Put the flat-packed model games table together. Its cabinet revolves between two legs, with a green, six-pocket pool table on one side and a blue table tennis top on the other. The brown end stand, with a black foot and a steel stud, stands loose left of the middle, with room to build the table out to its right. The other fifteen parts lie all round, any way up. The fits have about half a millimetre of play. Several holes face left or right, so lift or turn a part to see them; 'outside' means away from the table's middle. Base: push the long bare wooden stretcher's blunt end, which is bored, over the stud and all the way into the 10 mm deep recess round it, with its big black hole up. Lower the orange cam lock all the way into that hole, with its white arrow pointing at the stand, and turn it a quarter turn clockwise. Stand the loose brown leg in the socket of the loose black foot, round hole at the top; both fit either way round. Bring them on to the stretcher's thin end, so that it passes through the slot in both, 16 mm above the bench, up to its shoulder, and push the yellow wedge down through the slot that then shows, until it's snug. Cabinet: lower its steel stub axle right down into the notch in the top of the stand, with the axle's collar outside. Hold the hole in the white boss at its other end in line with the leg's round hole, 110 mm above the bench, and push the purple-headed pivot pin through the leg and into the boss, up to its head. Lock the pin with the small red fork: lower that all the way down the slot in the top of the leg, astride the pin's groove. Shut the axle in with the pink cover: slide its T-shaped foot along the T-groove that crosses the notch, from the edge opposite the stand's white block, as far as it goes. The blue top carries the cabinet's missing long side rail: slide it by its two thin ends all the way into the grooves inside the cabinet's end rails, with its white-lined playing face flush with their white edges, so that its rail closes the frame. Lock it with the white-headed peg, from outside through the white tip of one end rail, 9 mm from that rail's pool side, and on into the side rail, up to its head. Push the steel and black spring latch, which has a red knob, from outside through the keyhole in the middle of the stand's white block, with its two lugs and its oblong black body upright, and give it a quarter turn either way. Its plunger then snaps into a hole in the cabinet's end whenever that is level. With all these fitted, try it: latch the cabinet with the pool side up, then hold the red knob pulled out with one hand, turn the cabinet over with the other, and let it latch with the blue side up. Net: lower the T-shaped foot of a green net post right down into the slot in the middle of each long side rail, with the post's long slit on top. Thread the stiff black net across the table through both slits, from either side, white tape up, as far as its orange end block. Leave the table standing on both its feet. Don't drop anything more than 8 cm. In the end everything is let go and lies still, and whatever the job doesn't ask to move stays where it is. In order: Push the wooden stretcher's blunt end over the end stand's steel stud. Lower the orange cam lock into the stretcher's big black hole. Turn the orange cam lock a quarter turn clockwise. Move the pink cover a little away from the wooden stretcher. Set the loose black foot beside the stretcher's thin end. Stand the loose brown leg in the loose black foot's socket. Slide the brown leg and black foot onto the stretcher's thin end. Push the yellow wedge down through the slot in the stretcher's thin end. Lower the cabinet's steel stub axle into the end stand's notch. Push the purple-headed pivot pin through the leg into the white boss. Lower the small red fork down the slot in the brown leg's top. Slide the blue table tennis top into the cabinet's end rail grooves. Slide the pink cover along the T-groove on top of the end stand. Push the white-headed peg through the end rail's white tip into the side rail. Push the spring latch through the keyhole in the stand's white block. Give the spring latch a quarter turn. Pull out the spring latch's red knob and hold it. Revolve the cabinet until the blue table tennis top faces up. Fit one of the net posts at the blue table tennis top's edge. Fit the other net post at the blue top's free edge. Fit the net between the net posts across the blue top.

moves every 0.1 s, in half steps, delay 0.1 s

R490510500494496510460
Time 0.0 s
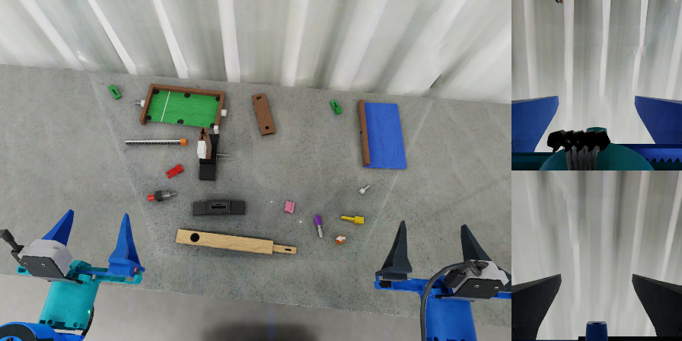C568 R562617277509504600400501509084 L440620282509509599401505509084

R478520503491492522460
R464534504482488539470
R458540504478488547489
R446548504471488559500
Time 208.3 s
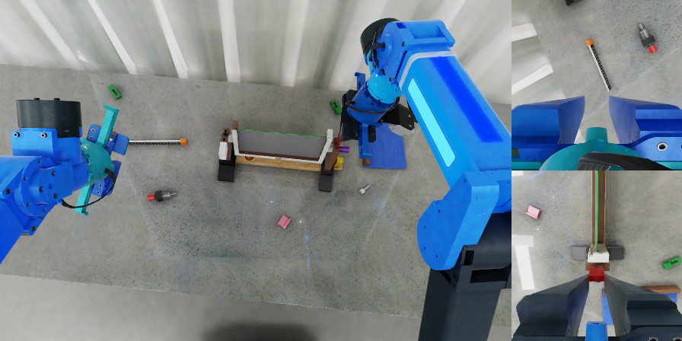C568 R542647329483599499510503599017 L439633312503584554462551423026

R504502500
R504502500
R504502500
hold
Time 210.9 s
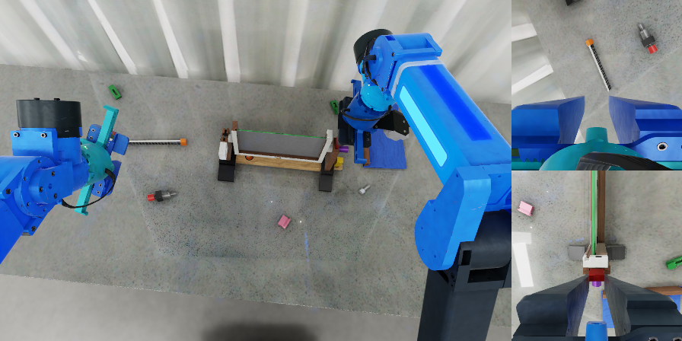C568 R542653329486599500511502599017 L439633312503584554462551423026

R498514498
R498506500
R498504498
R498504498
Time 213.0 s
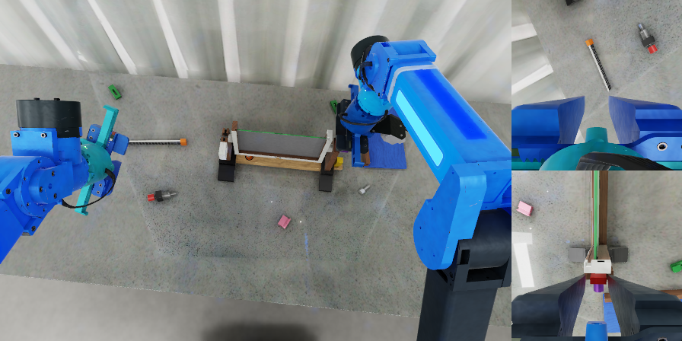C568 R542655329486599499511502599026 L439633312503584554462551423026

hold
hold
R504480500
R506460500
R514462503502484496500
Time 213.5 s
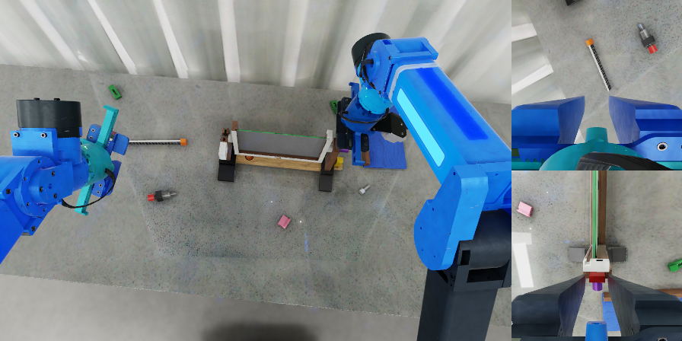C568 R542652329486599500511502599026 L439633312503584554462551423026

R522474505504470492500
R534500510507446488500
R541522516509430484500
R545538524511420481500
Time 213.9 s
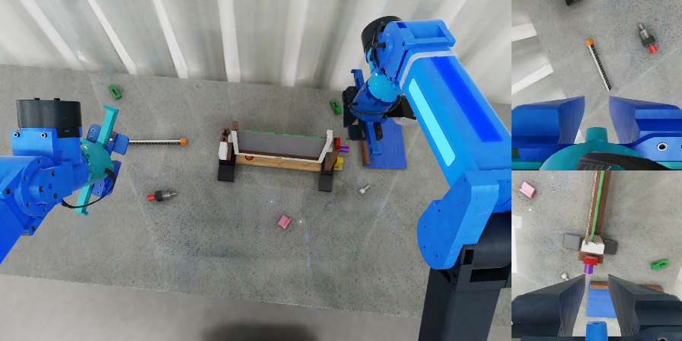C568 R547649332491600502483496598026 L439633312503584554462551423026

R543540530513418479500
R543546530515416479500
R543554528513416479500
R543562530515416481500
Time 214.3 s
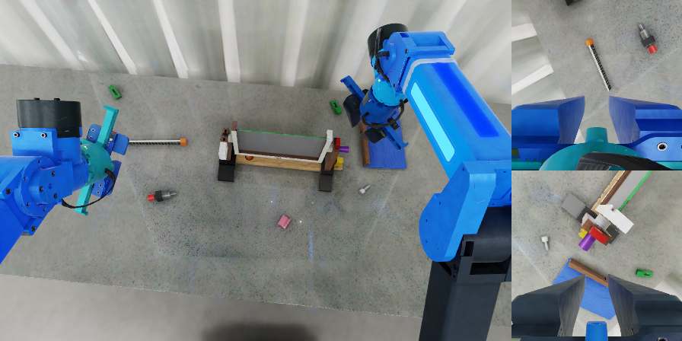C568 R554656336499600509437493577026 L439633312503584554462551423026

R544568534515416481500
R540572534515418481500
R538572534515420481500
R531566529513432485500
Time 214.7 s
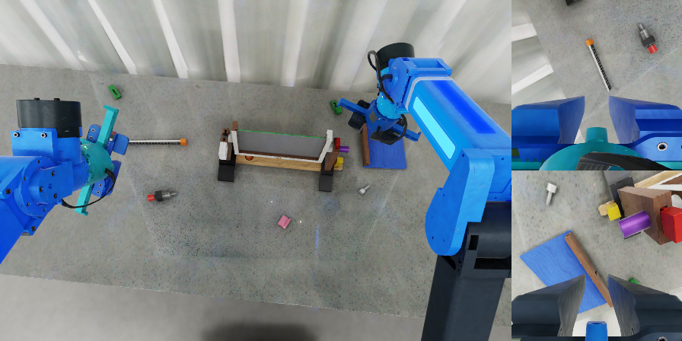C568 R562668341503598518407496537026 L439633312503584554462551423026

R527556525511442487500
R519546521510454492500
R513540517508462494500
R504526510506478498500
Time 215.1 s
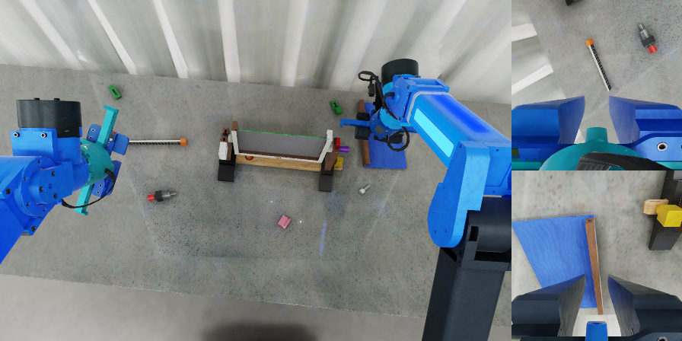C568 R566676344504597524401501511026 L439633312503584554462551423026

R498514506502490500500
R494508504
R494506504
R496506502
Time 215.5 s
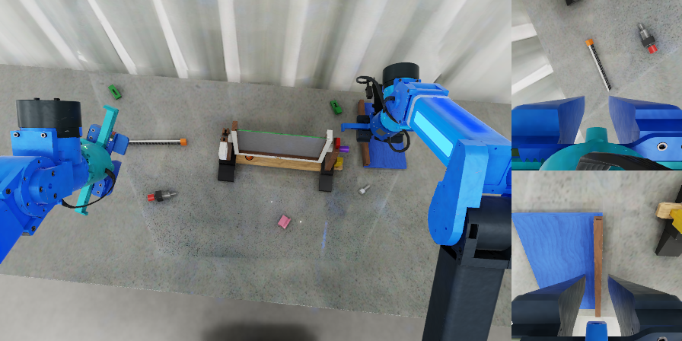C568 R567678345504597526400502505026 L439633312503584554462551423026

R496506502
R496506502
R498502502
hold
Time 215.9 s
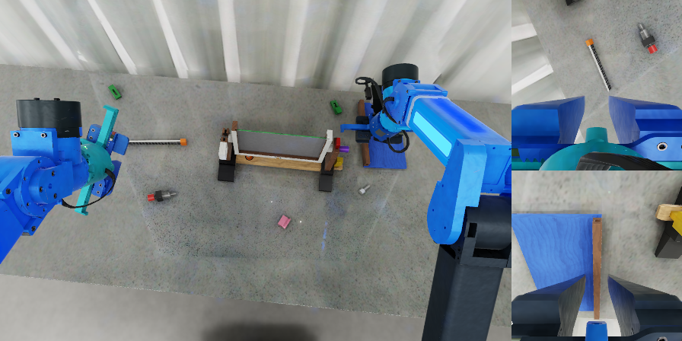C568 R567678345503597525400502505026 L439633312503584554462551423026

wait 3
R500508504
R500518506502500502500
R500524506
R500522504
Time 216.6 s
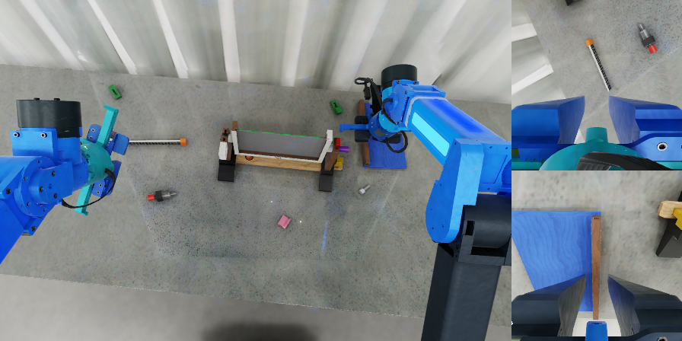C568 R566681346502596527400501504026 L439633312503584554462551423026

R500520502
R500514504
R500512506
R500514504
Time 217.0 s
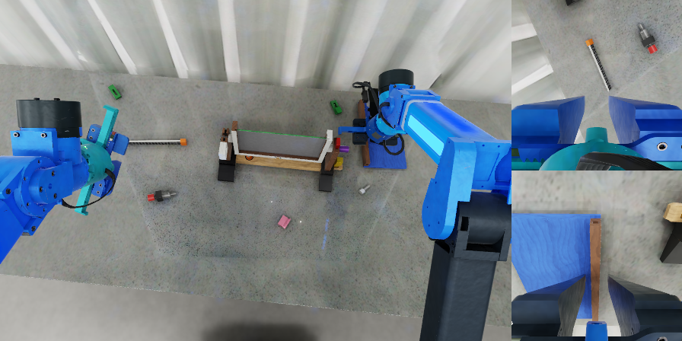C568 R566684347502596526400501504026 L439633312503584554462551423026

R500514504
R500508502
hold
hold
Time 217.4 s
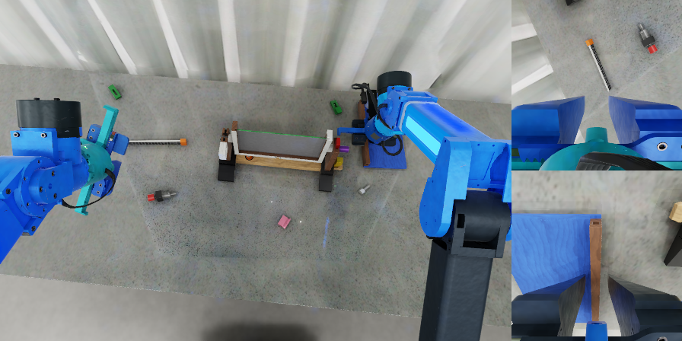C568 R566686347502596526400501504026 L439633312503584554462551423026

hold
R500500500500500500474
R500502500500500500474
R500502500500500500487
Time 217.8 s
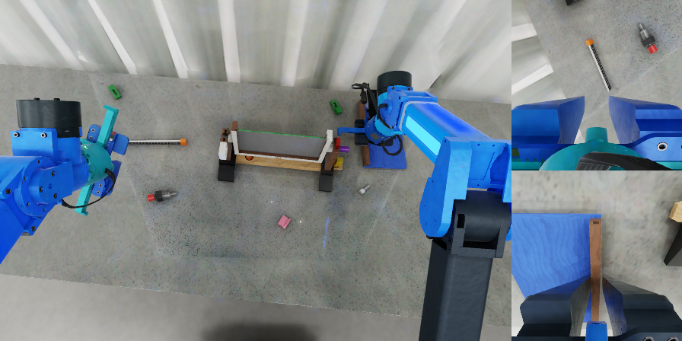C568 R566686347502596526400501504010 L439633312503584554462551423026

R500500500500500500491
R500500498500500500491
R500500498500500500491
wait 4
R500482500 L506492502500510502507
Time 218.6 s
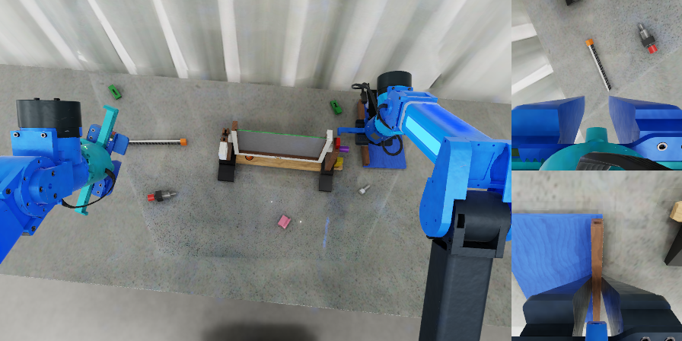C568 R566686347502596527400501504010 L439633312503584554462551423026

R500464500 L512484503500522506507
R494436492498492502491 L522482505500540510500
R490414492502486502491 L528484505501554514500
R479394483502474506491 L536488504503568518500
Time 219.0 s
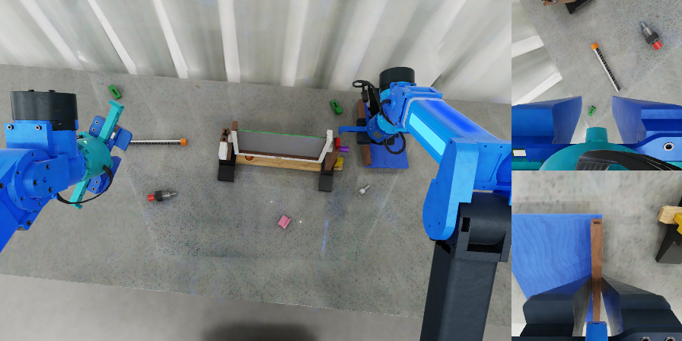C568 R565677346499597525400499500010 L442629313510584554444549433032

R471388469500464508491 L542488506505578520500
R460386458498456510491 L544488508509584520500
R454386456501454512491 L546490508511584520500
R440394455501452514491 L548490506517584519500
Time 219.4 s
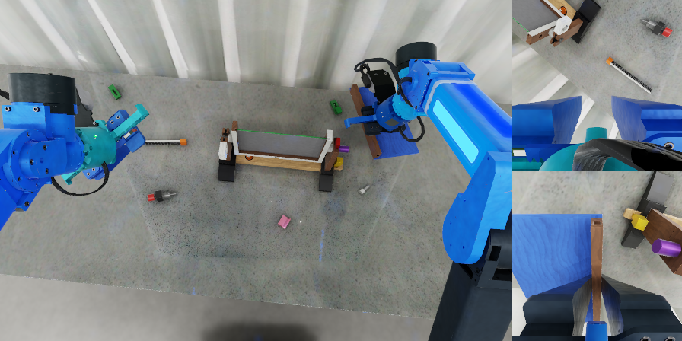C568 R560659341489596525402494480010 L448627315523583550418544465032

R430398453503450514491 L546490506519584519500
R412408458503448514491 L548490506523586517500
R400412462505448516491 L550492508525586515500
R388426465505450518491 L552492506529584513500
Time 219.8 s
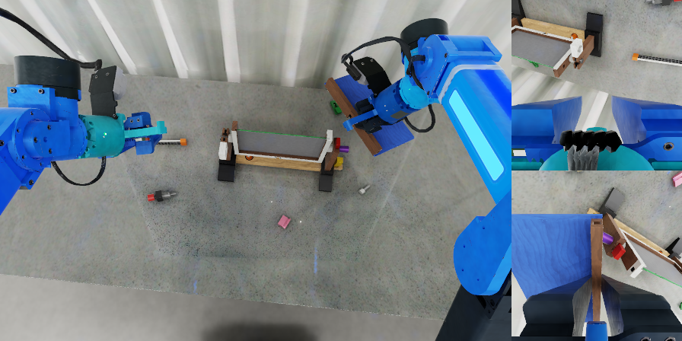C568 R547642333474594520413486452010 L455625317538581544408535515032

R382436465507452518491 L552492506532584511500
R385448471507456518491 L550492506534582508500
R389456475507458518491 L550492506536582506500
R407466480507466516491 L552492506540580504500
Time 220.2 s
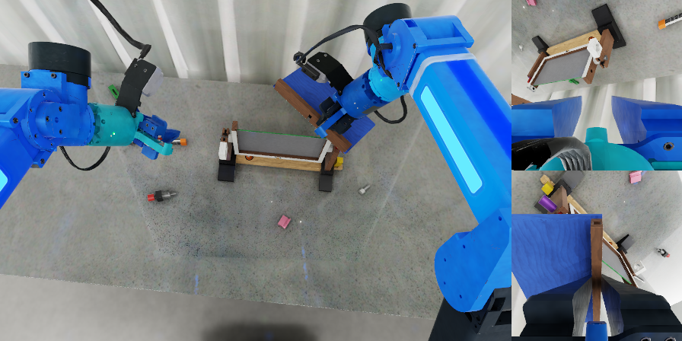C568 R526632327459590513433480429010 L464623319553577537426520564032

R421478483505472512491 L552492504542578502500
R439484487502478510491 L552492504546576500500
R449484488502482510491 L552494504548576498500
R470488493502490508491 L554494504552574496500
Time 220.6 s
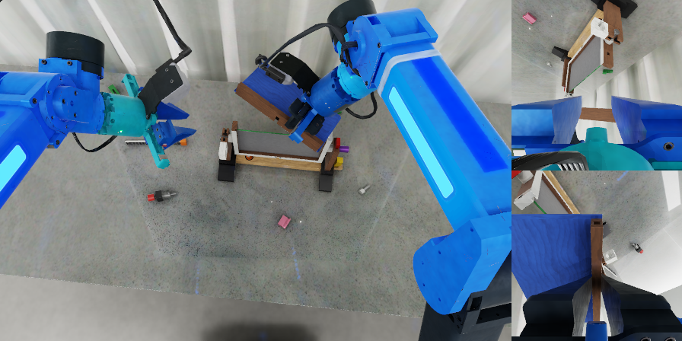C568 R511629324451587508448478417010 L473622322567569527469493595032

R486490497500496504491 L552494502552572494500
R494492500 L552492504556570492500
R496492500 L552494502558568489500
R496492498 L552496502558564487500
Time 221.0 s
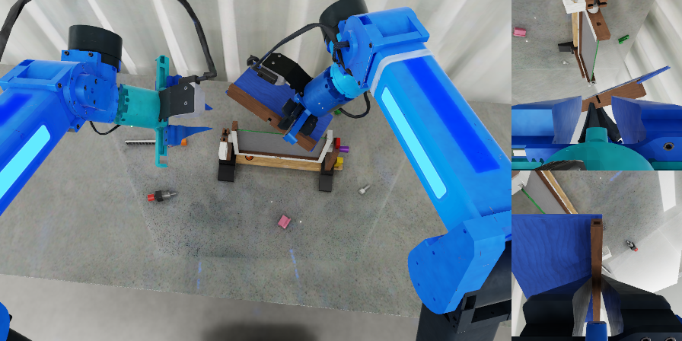C568 R510628324451587507450478416010 L481622324578559518509460591032

R496492498 L552496502559562485500
R496494498 L550496504563558483500
R498494500 L550498502563558481500
L548500502563552479500
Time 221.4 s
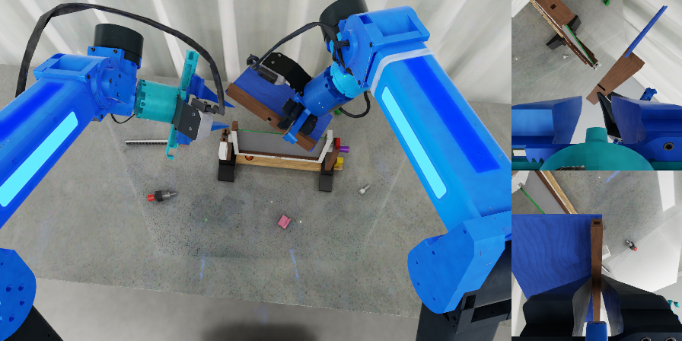C568 R509628324450586507450478416010 L489621326586549510532431565032

L546502500561548477500
L538502500553540480500
L532504501545534480500
L526508497533526483500
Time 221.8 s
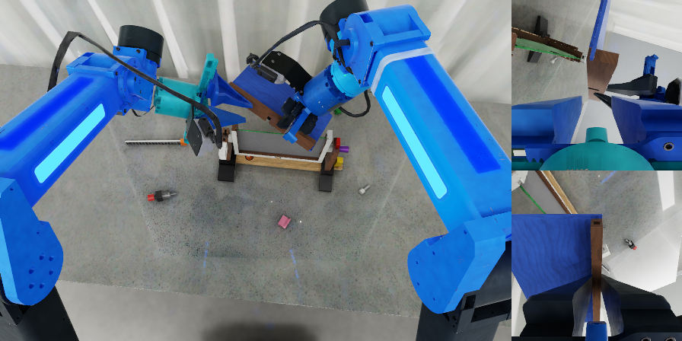C568 R509628324450586507450477416010 L497622327593537501536409520032

L522514495525520485500
L514508495512512491500
L508502496502506494500
L504500494496502496500
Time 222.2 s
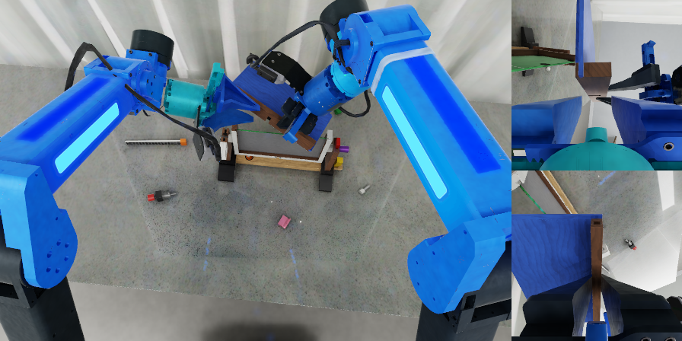C568 R509628324450586507450477416010 L499624328594533498533406505032

L504502492494502496500
L504502492494502496500
L504502492494502496500
L502502492494502496500
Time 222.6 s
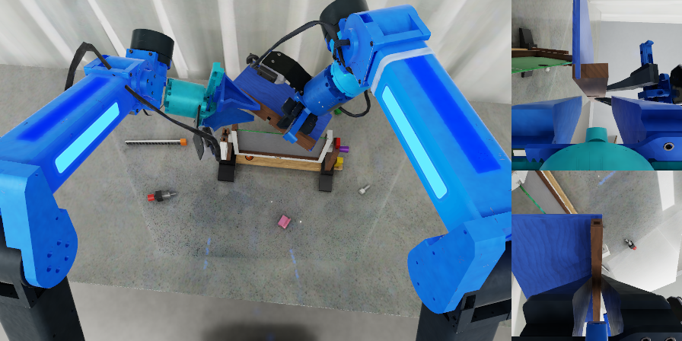C568 R509628324450586507450477416010 L499624328595532498532405505032

L502502494
L500504498
hold
hold
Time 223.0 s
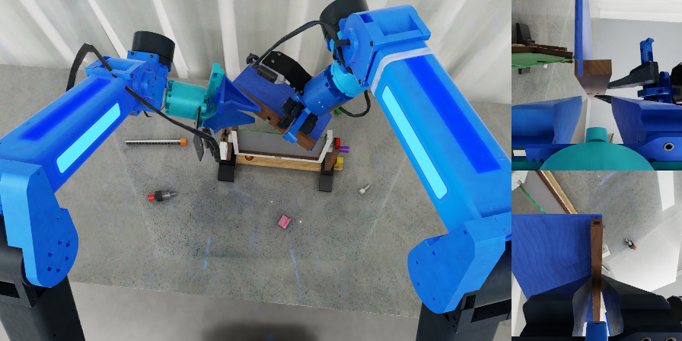C568 R509627324450586507450477416010 L499624327595531497531405507032

hold
hold
L506502502
L512504503498498500500
L520506503
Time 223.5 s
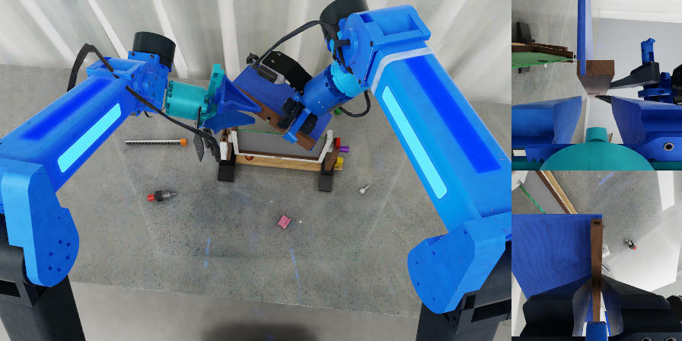C568 R509627324450586507450477416010 L500624327595530496531405508032

L520506503
L518506503
L514506503
L512508503
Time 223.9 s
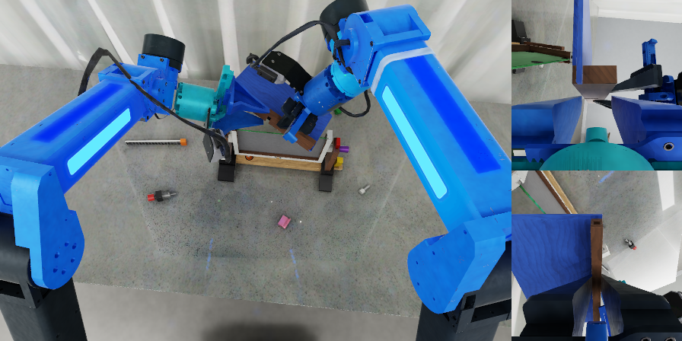C568 R509627324450586507450477416010 L504625327595530496530405509032

L512506503
L512506505
L508504504
L502504504
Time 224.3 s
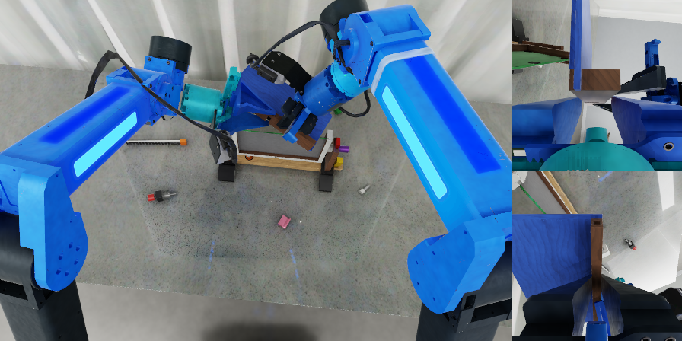C568 R509628324450586507450477416010 L506626327595530496530405509032

L498504504
L498504504
L498504504
L498504504
L500502504
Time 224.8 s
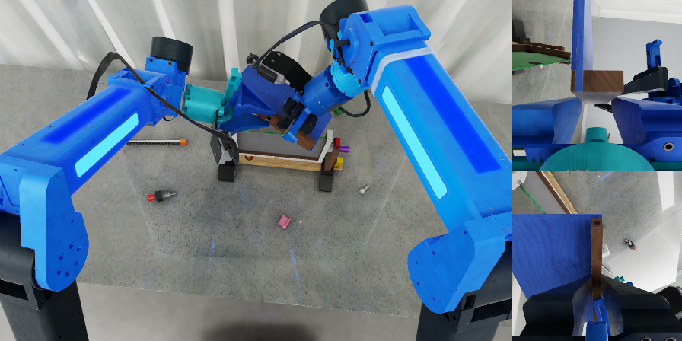C568 R509628324450586507450477416010 L506626327595530496530405509032

hold
hold
hold
L500498500500500500481
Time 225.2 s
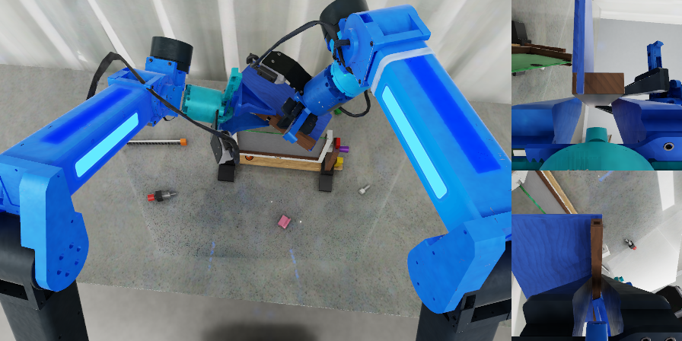C568 R509628324450586507450477416010 L506626327595531497531405509032

L500498500500500500481
L500500500500500500489
L500500500500500500490
L500500500500500500490
L500500500500500500490
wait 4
R500500500500500500514
R500500500500500500508
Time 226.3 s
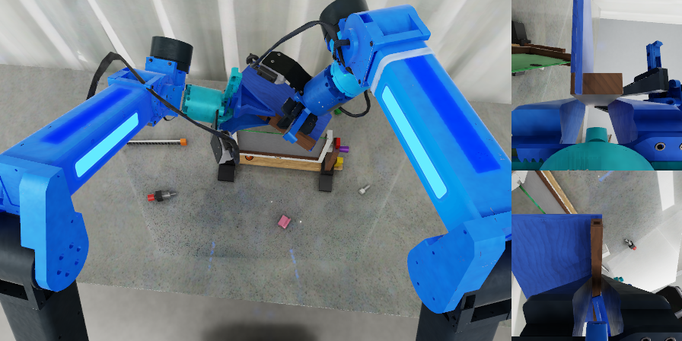C568 R509628324450586507450477416011 L506626327595531497531405509024

R500500500500500500506
L500496498
L500496498
L500496498
L500496498
L502496498
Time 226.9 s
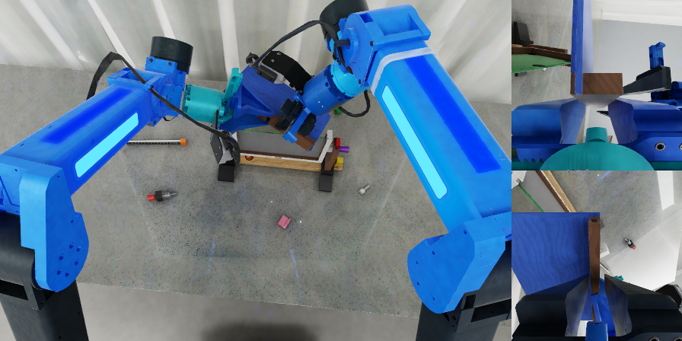C568 R509627324449586507450477416018 L506627327595532497532406509024

hold
hold
hold
R510486498
